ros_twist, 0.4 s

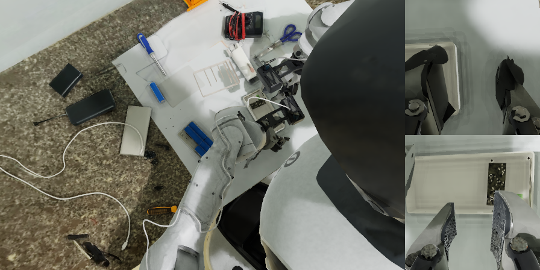R 270 -226 82, 10 58 -81, 93 -35 -13, 27. L 182 -171 45, -28 -63 -72, -92 39 2, 34. Camera 162 178 970, 19 -20 -96, -75 -66 -1

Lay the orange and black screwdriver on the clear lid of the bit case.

right_twist: {linear: {x: -0.014, y: -0.097, z: 0.050}, angular: {x: -0.01, y: -0.02, z: 0.01}}
right_gripper: {position: 0.027}
left_twist: {linear: {x: 0.063, y: 0.217, z: 0.056}, angular: {x: 0.12, y: -0.09, z: -0.23}}
left_gripper: {position: 0.036}
